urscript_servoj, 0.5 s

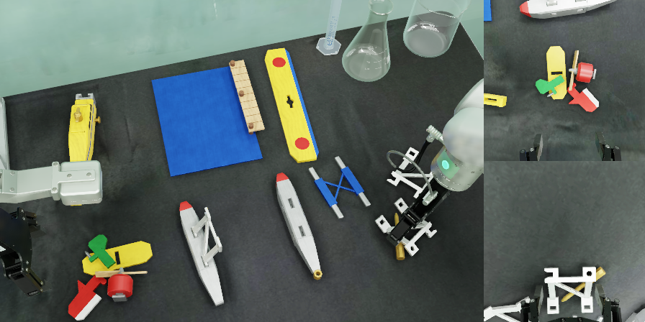R joints 98 50 -130 -84 -79 -53 -8, 418 -268 22, -1 17 -99, -50 85 15, 69. L joints -69 50 75 -84 -1 26 -79, 453 250 96, 1 -21 -98, -100 -2 0, 71. Camera 98 64 821, 51 -12 -85, -23 -97 0
servoj([1.7149, 0.8686, -2.2678, -1.4628, -1.3827, -0.9237, -0.1350]) # right
rq_move(4) # right
servoj([-1.2100, 0.8811, 1.3047, -1.4629, -0.0124, 0.4613, -1.3763]) # left
rq_move(0) # left

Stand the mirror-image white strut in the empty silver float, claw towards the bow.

servoj([1.7116, 0.8615, -2.2683, -1.4588, -1.3813, -0.9249, -0.1338]) # right
rq_move(201) # right
